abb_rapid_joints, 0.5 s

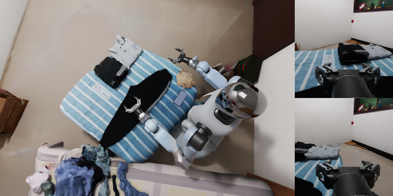R joints -78 73 37 117 18 -22 -5, 525 -269 152, 96 12 -25, 12 -99 0, 103. L joints 78 -71 -40 -120 -20 30 6, 513 281 154, 94 -11 -32, -12 -99 0, 103. Camera 238 373 1414, 13 -16 -98, -74 -67 1
T_ROB_R: MoveAbsJ [-78.0,73.0,37.1,116.9,17.8,-22.3,-5.0], vmax, fine, tool0;
T_ROB_R: g_MoveTo 103.4;
T_ROB_L: MoveAbsJ [78.1,-71.2,-39.5,-120.3,-20.1,30.1,5.5], vmax, fine, tool0;
T_ROB_L: g_MoveTo 103.4;

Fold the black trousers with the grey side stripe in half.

T_ROB_R: MoveAbsJ [-81.5,69.2,42.4,117.3,22.3,-20.8,-7.9], vmax, fine, tool0;
T_ROB_L: MoveAbsJ [83.3,-65.1,-48.2,-121.2,-28.4,31.7,7.5], vmax, fine, tool0;
